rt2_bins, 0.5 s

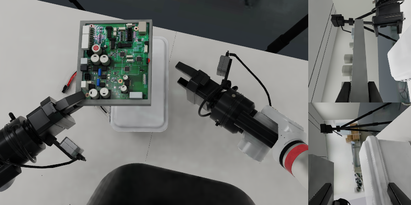R 419 -2 171, 38 91 -17, -12 -14 -98, 85. L 291 198 282, 68 -73 4, -2 -7 -100, 25. Camera 178 9 1075, 17 4 -98, 24 -97 0

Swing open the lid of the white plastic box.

0 128 131 124 128 128 128 1 127 132 131 128 128 128 255
